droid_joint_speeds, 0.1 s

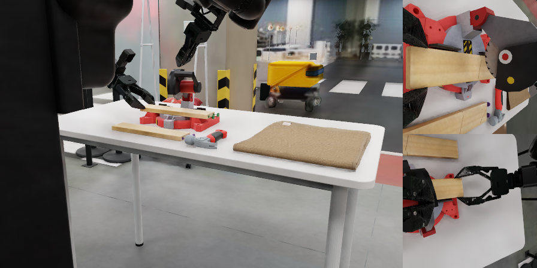R joints -68 -23 60 -94 -20 63 56, 514 48 219, 7 57 -82, 99 -11 1, 0. L joints -58 45 -86 -55 43 -20 -61, 483 169 53, 1 -82 -58, -100 -1 0, 61. Camera -664 -673 349, 85 46 -27, 47 -88 0

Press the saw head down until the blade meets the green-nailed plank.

[-0.01, 0.01, 0.00, 0.00, 0.00, 0.01, 0.00, 1.00, 0.00, 0.00, 0.00, 0.00, 0.00, 0.00, 0.00, 0.79]
